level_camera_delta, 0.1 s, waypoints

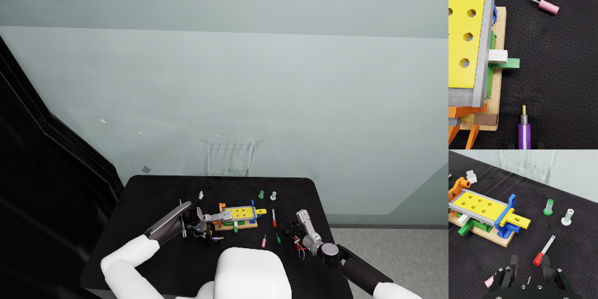R 324 1018 497, -44 49 75, 86 -2 51, 33. L -34 1138 487, 34 94 6, 17 1 -99, 33. Camera 1197, 2 71 70, 100 -3 0

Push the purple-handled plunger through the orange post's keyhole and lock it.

R504502494501505504501 L500500500500500500501
